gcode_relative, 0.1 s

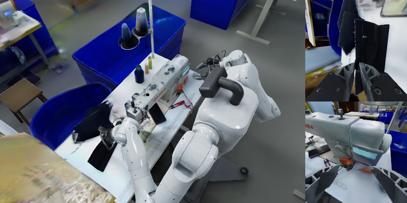R 250 -404 156, 76 31 -57, 37 -93 -2, 79. L 442 265 133, 61 15 -78, -75 -19 -63, 9. Camera -29 470 1091, 34 -47 -82, -82 -57 -1

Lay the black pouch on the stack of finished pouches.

T2 G91 G1 X17.0 Y-8.8 Z5.7 A0.1 B-0.7 C-1.9 S0.0
